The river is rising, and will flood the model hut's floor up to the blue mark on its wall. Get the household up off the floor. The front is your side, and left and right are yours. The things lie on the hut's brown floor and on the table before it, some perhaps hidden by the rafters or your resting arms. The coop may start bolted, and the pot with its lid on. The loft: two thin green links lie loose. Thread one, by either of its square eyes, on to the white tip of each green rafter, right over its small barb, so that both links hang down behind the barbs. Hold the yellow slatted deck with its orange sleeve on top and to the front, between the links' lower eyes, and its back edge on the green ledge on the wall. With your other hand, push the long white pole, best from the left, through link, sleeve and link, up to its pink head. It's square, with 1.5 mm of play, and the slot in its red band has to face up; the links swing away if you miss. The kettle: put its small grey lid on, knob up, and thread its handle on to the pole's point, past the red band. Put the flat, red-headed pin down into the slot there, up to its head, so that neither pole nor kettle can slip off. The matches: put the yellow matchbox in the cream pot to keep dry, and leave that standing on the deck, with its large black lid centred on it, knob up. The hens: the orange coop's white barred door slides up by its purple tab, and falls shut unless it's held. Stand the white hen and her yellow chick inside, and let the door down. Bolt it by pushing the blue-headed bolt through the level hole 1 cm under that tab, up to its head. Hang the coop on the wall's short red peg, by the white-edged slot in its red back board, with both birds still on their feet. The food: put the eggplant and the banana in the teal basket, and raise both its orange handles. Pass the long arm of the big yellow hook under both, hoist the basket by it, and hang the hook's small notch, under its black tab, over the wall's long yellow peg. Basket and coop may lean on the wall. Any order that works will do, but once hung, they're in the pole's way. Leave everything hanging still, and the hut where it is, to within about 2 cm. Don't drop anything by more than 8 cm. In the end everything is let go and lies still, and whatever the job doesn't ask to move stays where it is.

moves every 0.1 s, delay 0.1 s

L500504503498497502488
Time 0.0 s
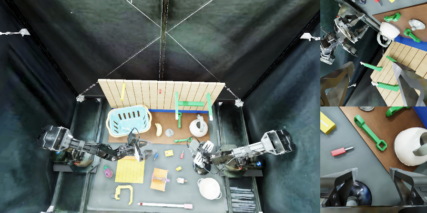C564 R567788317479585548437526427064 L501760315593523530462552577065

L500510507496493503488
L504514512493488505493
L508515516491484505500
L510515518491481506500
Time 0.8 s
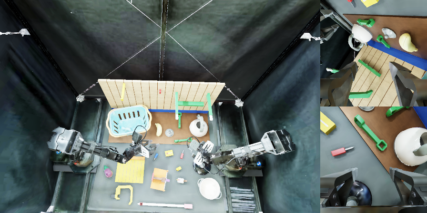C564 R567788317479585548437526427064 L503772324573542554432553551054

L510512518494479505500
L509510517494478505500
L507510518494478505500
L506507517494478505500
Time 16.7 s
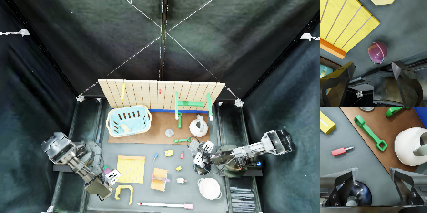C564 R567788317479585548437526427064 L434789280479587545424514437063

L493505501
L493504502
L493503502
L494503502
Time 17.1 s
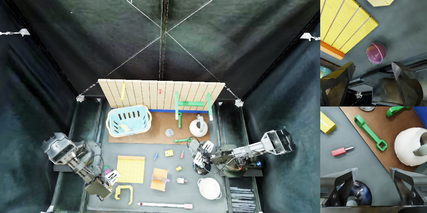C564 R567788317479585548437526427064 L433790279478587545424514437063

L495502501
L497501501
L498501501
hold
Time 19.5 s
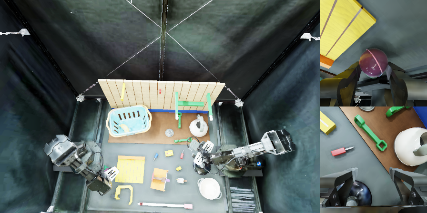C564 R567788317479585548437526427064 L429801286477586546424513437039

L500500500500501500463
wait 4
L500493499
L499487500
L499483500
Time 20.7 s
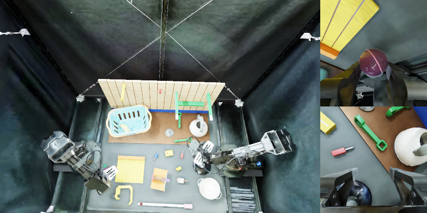C564 R567788317479585548437526427064 L429794287478586547422513439039

L540466526503510499490
L542462531505512499490
L541459534507512499490
L537455533509514499490
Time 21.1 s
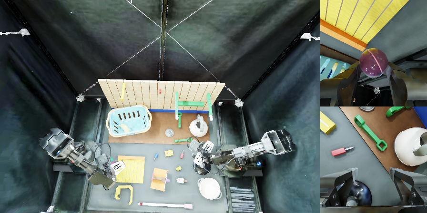C564 R567788317479585548437526427064 L442784296484583553414515451038

L534451532510514499490
L533448530508515500490
L531447529506515501490
L530460531500511500490
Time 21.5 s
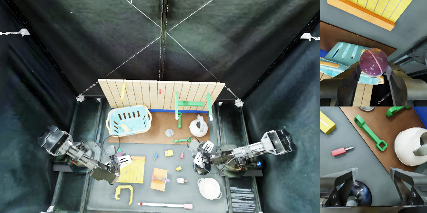C564 R567788317479585548437526427064 L453768306494578563406516471038

L529474532495508499490
L526483530492505498490
L523489532492504497490
L522491534492503496490
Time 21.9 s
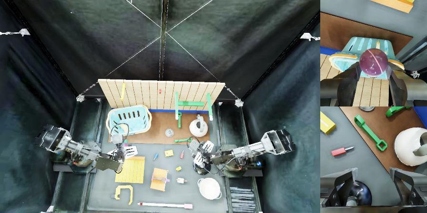C564 R567788317479585548437526427064 L461761317498581559403512481038

L521493537492502495490
L518493540494501494490
L516492541495501493490
L514492542496501493490
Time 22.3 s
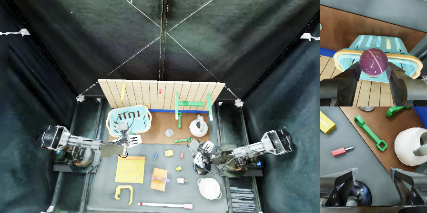C564 R567788317479585548437526427064 L467761329502586550402513483038

L511491543497500492490
L509491543499500492490
L508490543499500492490
L505493543500500493490
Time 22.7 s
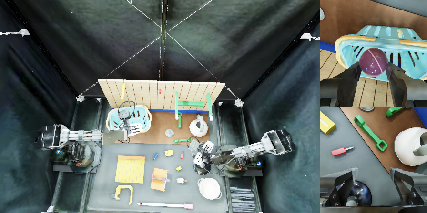C564 R567788317479585548437526427064 L469761343508588546403517483038

L502496544501499493490
L502496535502499494490
L502512523501500497490
L503527514499500499490
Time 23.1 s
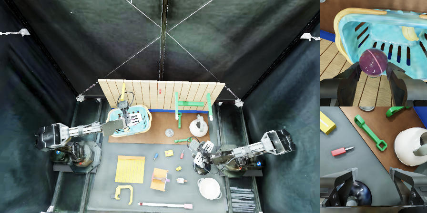C564 R567788317479585548437526427064 L469761356513588546405524482038

L503529510
L502532511499500499490
L502535512499500499490
L502531511
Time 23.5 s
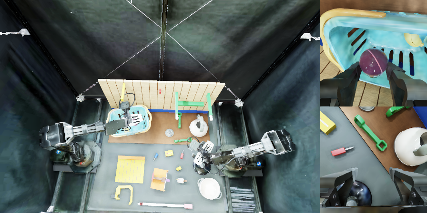C564 R567788317479585548437526427064 L470772359513589545404523482038

L502531510499500499490
L502531509498500499490
L502526508
L502521507
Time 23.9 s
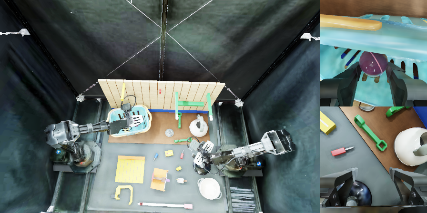C564 R567788317479585548437526427064 L470784361514590542404523482038

L502519506499499499490
L501517505
L501514505
L501509504
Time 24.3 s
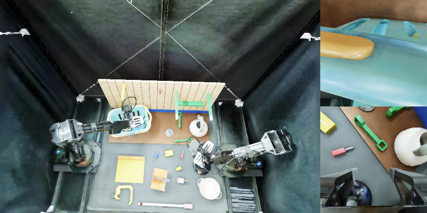C564 R567788317479585548437526427064 L470791362513590541404523481038

L501507504
L501507504
L501507504
L502506503
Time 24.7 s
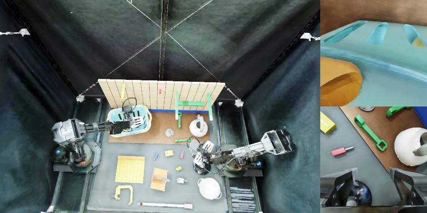C564 R567788317479585548437526427064 L470794363513590541404523481038

L501506503
L501504503
L501501503
L501500503500500500520
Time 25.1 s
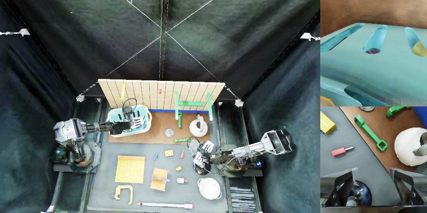C564 R567788317479585548437526427064 L470796363514590541404523481038

L501499503500500500520
L501498503500500499516
L502498503
L502498503
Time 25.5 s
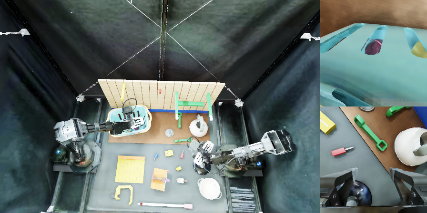C564 R567788317479585548437526427064 L470796363513590541405523481056

L502498502
L502499501
L503498501
L501499501
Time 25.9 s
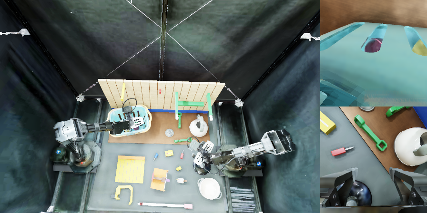C564 R567788317479585548437526427064 L470796363514590541405523481056

L502498501
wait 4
L500487498
L500472497501500500500
L500460496503499500500
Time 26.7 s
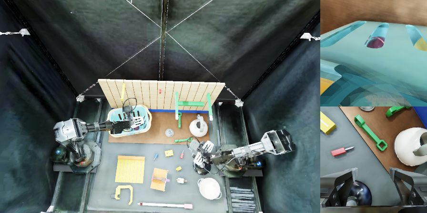C564 R567788317479585548437526427064 L470794363513590541404523481056

L501455495503499499500
L502449489503501499500
L501442487503501499500
L500437484503500499500
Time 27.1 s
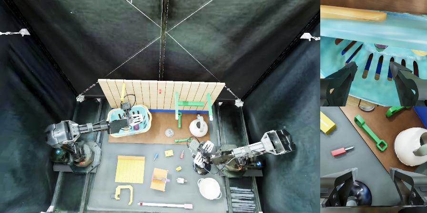C564 R567788317479585548437526427064 L470779362513589544405523481056

L500435483504500499500
L500457488
L501479493
L501493498
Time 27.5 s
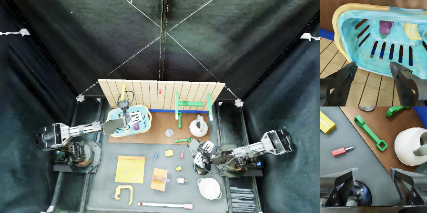C564 R567788317479585548437526427064 L470761358513587547405525482056

L501497499
L501497499
L502497499
L501498498
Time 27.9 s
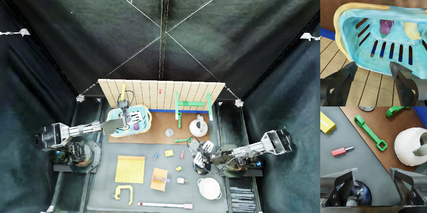C564 R567788317479585548437526427064 L470760358513587547405525482056

hold
hold
hold
hold
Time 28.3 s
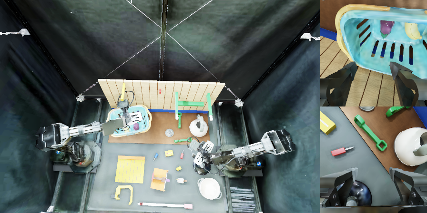C564 R567788317479585548437526427064 L470760357514587547405525483056

R498500499499499498500
R496501498499497497500
R493501496498496495500
R489500495496495494500
R486500495495494493500
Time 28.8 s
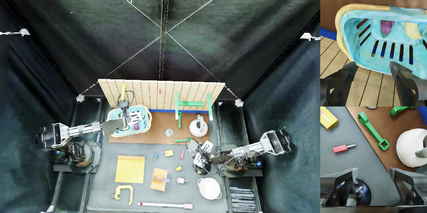C564 R567788317480586547442528424064 L470760357514587547405525483056

R484500495494493493500
R481500493493492493500
R478501492493490493500
R476501493492489494500
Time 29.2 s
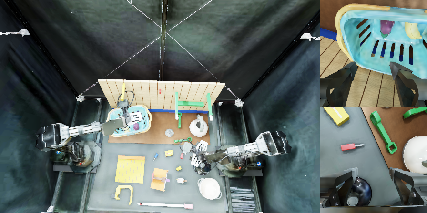C564 R562789314486591538456529415064 L470760357514587547405525483056

R473500493491489495500
R471500494490488495500
R469500495490488496500
R467500496490488498500
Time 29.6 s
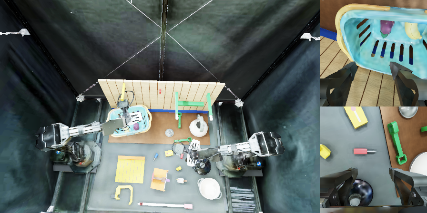C564 R554790312489596526475523406064 L470760357514587547405525483056

R466500498490487500500
R466499499491487501500
R465499500491488502500
R465498501492488503500
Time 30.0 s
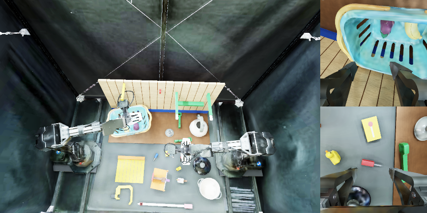C564 R544791312488598514494513401064 L470760357514587547405525483056

R467498503492489504500
R468497504493491505500
R470496505494492506500
R473496505495493506500
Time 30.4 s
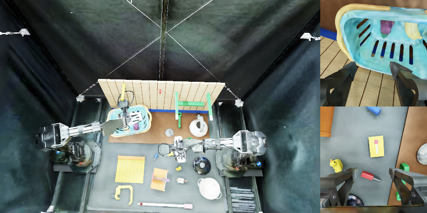C564 R535792313485599503510505401064 L470760357514587547405525483056

R477496505496495505500
R482496504497497504500
R485495503498499504500
R489494502498500504500
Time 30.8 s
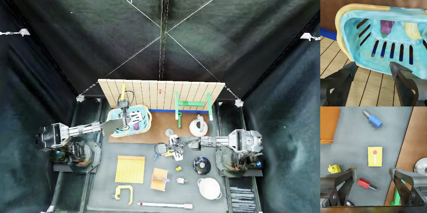C564 R529792314482598498518502402064 L470760357514587547405525483056

R492494502499501503500
R493495502
R493495502
R494495502
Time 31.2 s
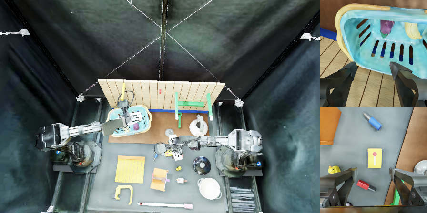C564 R529792314481598498519501402064 L470760357514587547405525483056

R495496501
R497497501
R498498501
hold
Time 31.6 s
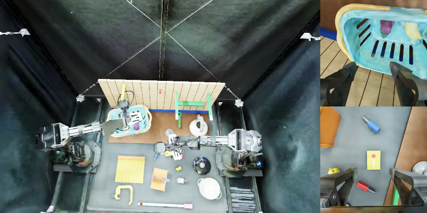C564 R527791315479598497518501402064 L470760357514587547405525483056

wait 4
R496512499
R491535498
R491545497
R497532496
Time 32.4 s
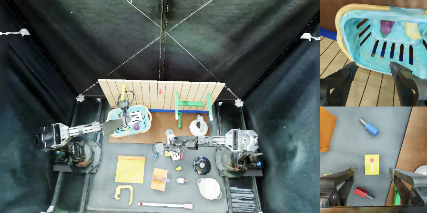C564 R524797316478597498516502401064 L470760357514587547405525483056

R502516496
R505509495
R506506495
R506506495
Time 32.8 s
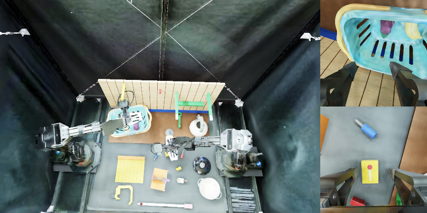C564 R523801316477597498516502401064 L470760357514587547405525483056

R506506495
R504504495
R503502496
R503502498
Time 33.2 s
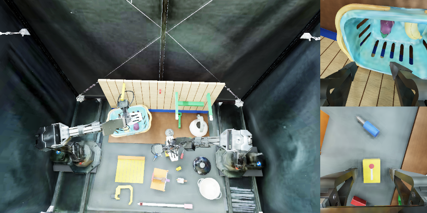C564 R524802315478598498517501401064 L470760357514587547405525483056

hold
hold
hold
hold
R500500500500500501460
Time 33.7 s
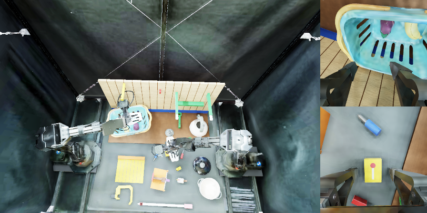C564 R524803315479598498517501401064 L470760357514587547405525483056

R499500500500500501460
R500499500500500500460
R500499500500500500467
R499499500500500500467
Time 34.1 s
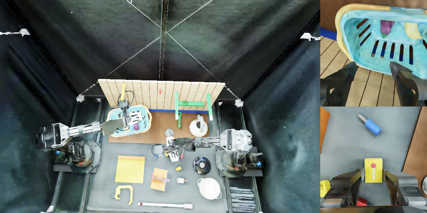C564 R524803314479598498517501402034 L470760357514587547405525483056

R499499500500500501467
R500493500
R500488500
R499482501
R498484501
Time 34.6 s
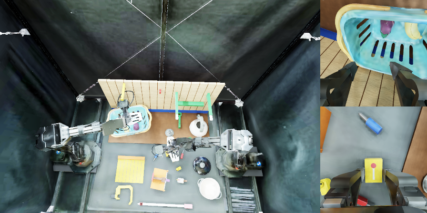C564 R525802314480598497517501402034 L470760357514587547405525483056

R495481502
R494478502
R494476502
R494480502
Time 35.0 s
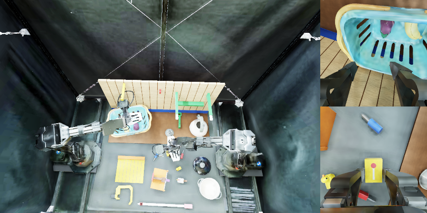C564 R526798314480598497518501402034 L470760357514587547405525483056

R494480502
R495478502
R494475502
R494480502
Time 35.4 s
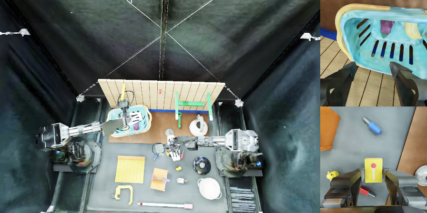C564 R526793314480598497518501402034 L470760357514587547405525483056

R495481502
R495478502
R494475502
R495480502
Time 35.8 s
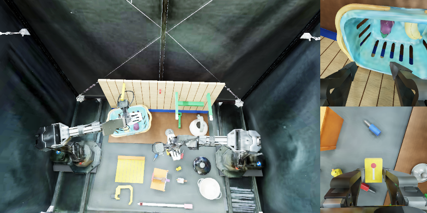C564 R526788314480598497518501402034 L470760357514587547405525483056

R495486502
R495490502
R494491502
R494491502
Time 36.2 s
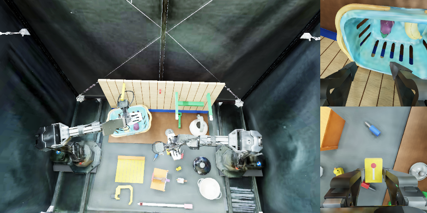C564 R526786314480598497518501402034 L470760357514587547405525483056

R496493502
R498496501
R499498500
hold
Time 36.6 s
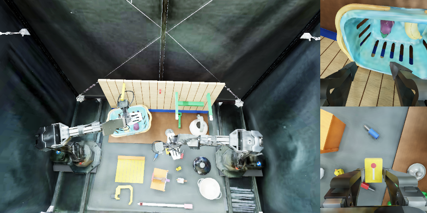C564 R524784314478598497518501402034 L470760357514587547405525483056

hold
R502500494500497499490
R509498477500489499490
R520496455500477499490
R534497431500464499490
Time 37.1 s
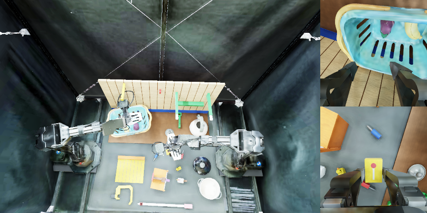C564 R525783311478598496524502403034 L470760357514587547405525483056

R550499418500455498490
R565501415501449497490
R578503421501445497490
R586506431500444497490
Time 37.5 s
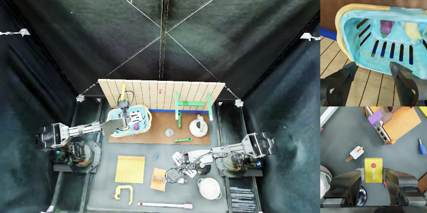C564 R541780283483598486573503431034 L470760357514587547405525483056

R588509446500446497490
R585511461500450497490
R576512474500457497490
R561513486501466497490
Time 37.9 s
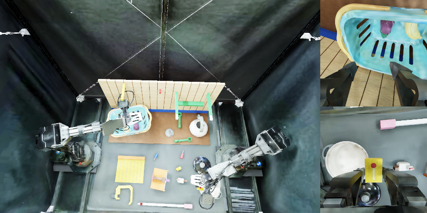C564 R565780264493597479599504484034 L470760357514587547405525483056

R542512495501478497490
R523510499501490497490
R513509502502497496490
R508509502502499496490
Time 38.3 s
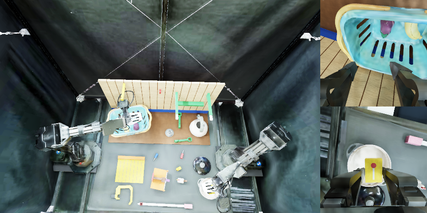C564 R579781259499597477599505515034 L470760357514587547405525483056

R507509503502499496490
R506509502502499497490
R507509503502499497490
R505507502502499497490
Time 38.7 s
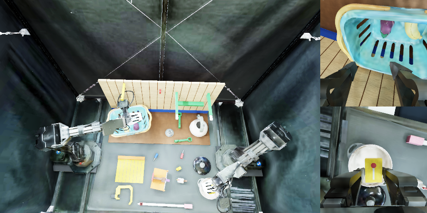C564 R580781260500597477599504515034 L470760357514587547405525483056

R504505501
R502503500
R501502501
hold
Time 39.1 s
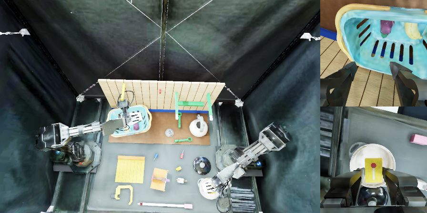C564 R581783260502598478599501516034 L470760357514587547405525483056

hold
hold
R499511498
R498535498
R499554499
